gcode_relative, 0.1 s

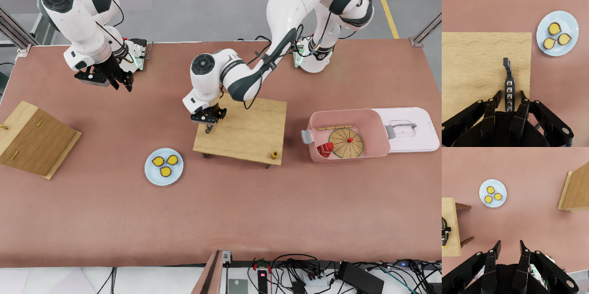R 366 -353 338, 0 0 -100, -18 -98 0, 49. L 425 -29 180, 0 -1 -100, -18 -98 1, 50. Camera 869 35 1046, -34 -2 -94, 0 100 -2

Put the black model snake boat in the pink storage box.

T1 G91 G1 X0.0 Y0.0 Z0.0 A0.0 B0.0 C0.0 S48.4
T2 G91 G1 X0.0 Y0.0 Z0.0 A0.0 B0.0 C0.0 S49.8
